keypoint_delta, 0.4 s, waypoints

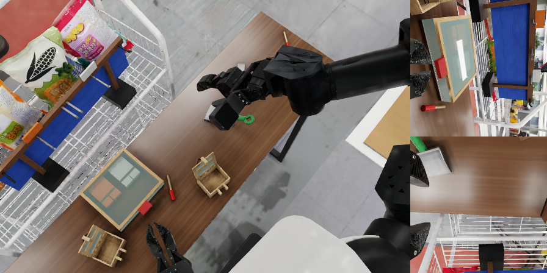R 5 910 485, -49 83 28, -68 -56 48, 50. L -129 986 148, -45 26 85, 88 -1 47, 9. Camera 1054, 0 93 38, 100 0 0

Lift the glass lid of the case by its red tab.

R529524585599506518551551476 L500500500497501497504501502
